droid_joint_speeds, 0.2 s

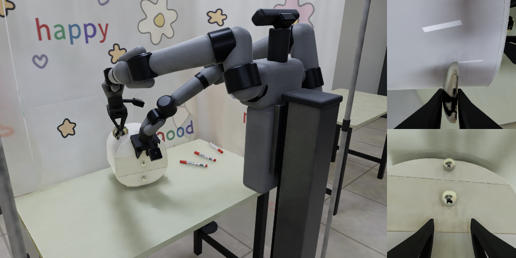R joints -71 -22 -99 -57 -31 6 -59, 439 211 158, 41 -4 -91, 12 99 1, 40. L joints -66 45 -62 -71 -6 -3 -76, 531 253 257, -2 -8 -100, -95 30 -1, 16. Camera -587 808 694, 72 -61 -34, -64 -76 0

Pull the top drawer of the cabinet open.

[-0.27, 0.15, 0.13, -0.30, 0.11, 0.01, -0.09, 0.55, 0.00, 0.00, 0.00, 0.00, 0.00, 0.00, 0.01, 0.96]
